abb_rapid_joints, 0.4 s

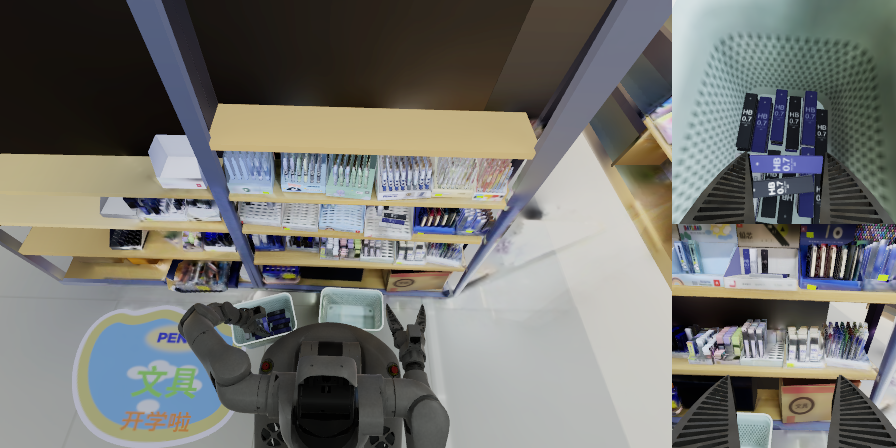R joints -128 3 9 -164 4 -17 5, 338 -270 539, 93 -2 -37, -1 -100 4, 116. L joints -12 45 146 -56 -64 -18 -20, 391 316 89, 14 -35 -93, -93 -37 0, 83. Camera -109 -12 1783, 54 0 -84, 2 -100 1
T_ROB_R: MoveAbsJ [-128.2,3.2,8.9,-163.7,4.0,-16.7,5.2], vmax, fine, tool0;
T_ROB_R: g_MoveTo 116.5;
T_ROB_L: MoveAbsJ [-12.0,44.8,145.9,-55.9,-64.0,-17.5,-19.8], vmax, fine, tool0;
T_ROB_L: g_MoveTo 83.4;

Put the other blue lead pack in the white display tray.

T_ROB_L: MoveAbsJ [-34.9,56.5,155.3,-81.4,-57.6,-8.1,-16.3], vmax, fine, tool0;
T_ROB_L: g_MoveTo 60.3;
